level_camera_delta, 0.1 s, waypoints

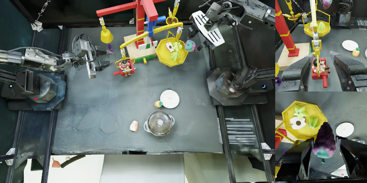R 229 586 382, -14 99 -1, 48 6 -87, 43. L -112 610 336, 93 25 26, 27 0 -96, 32. Camera 828, 0 96 29, 100 0 0

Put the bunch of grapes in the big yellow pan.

R510525535487511514457 L499501500500501500499
